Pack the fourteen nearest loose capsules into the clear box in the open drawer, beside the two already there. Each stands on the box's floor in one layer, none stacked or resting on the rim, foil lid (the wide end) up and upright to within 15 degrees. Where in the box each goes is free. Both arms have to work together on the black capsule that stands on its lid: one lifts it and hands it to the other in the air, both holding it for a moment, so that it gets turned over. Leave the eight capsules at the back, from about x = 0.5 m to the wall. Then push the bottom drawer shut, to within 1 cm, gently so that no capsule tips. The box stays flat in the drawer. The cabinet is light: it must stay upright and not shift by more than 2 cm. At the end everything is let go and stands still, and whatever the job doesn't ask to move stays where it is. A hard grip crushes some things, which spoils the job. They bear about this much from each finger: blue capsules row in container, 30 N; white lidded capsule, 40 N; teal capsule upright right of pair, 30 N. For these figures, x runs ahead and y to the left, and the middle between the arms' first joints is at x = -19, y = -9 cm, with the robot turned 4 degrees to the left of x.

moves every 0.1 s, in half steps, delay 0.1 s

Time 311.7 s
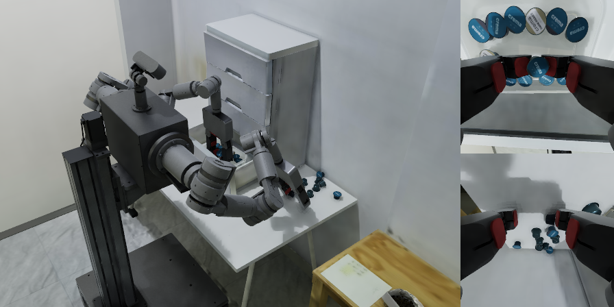C534 R576818633536590525442500582106e536747544 L490815703504600505558502418002e427732717

R500500466e492524477 L524500490498494499514
R499502467 L522500493500494500505
R499498474 L513500495
R501496481 L504498498500498500492
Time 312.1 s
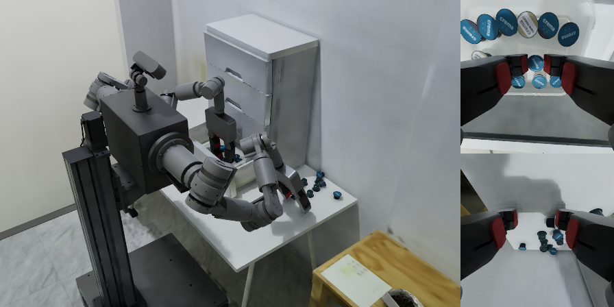C534 R576817627536590525443500582106e535750540 L494815702505600505561501421018e429732715

R500478493
R500462500 L500500500500500500509
R495452507496486502500 L501500498500500500493
R494446508492472501500
